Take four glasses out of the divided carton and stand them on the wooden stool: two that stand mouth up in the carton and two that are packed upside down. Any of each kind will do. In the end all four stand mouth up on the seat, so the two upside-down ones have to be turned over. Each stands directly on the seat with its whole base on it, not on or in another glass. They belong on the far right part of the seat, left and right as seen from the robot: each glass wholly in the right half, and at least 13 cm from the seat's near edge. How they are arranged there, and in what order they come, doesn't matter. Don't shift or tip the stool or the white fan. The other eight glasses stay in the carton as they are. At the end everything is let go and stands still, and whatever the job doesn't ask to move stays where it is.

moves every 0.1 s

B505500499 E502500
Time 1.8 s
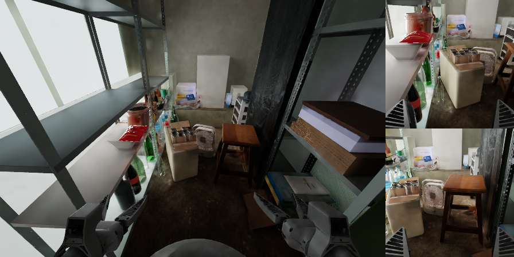C529 R570608329500536593600502499119e550559167 L443611328502537593600500498119e438557166 E500530

B510499499
B515499498
B519499498
B520498498
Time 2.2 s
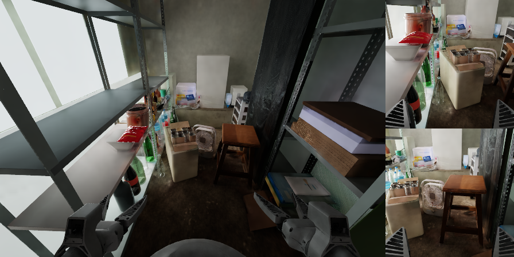C530 R571610329500536593600502499119e551561167 L444613328502537593600500497119e439558166 E500530

B521498498
B521498498
B521498497
B522497497
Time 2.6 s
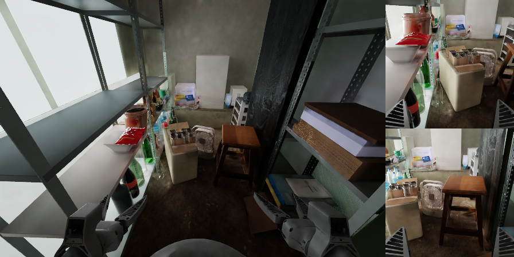C530 R571607329500536593600502499119e552557167 L444610328502537593600500498119e440555165 E500530

B522497497
B522497498
B522497498
B522497498
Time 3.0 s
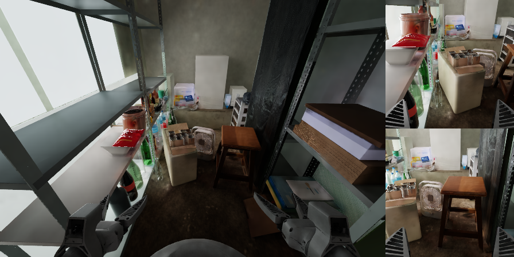C530 R574612327500536593600502499119e554563166 L447615327503537593600500497119e442560165 E500530

B522497497
B521497497
B521497497
B521497497
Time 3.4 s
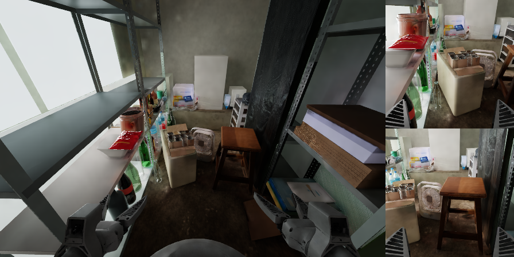C530 R572611329501536593600502498119e551562167 L446614329503537593600500497119e440559167 E500530

B522497498
B522497498
B522497498
B522497497
